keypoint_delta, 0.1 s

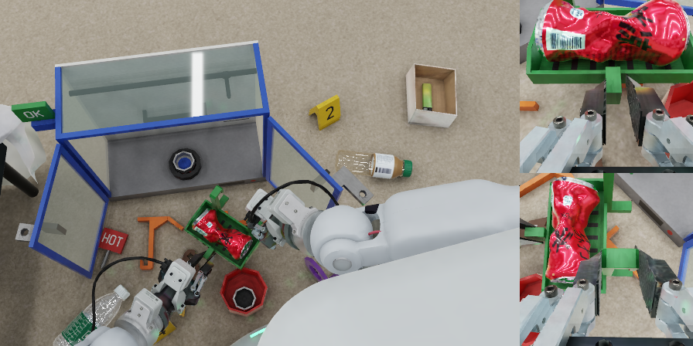R -14 1006 283, -47 82 34, 57 -2 82, 27. L -104 1078 223, 49 52 70, 82 0 -57, 18. Camera 1172, 0 94 35, 100 0 0

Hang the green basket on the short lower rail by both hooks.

R500500500515500522484501477 L499500501484501511513500491
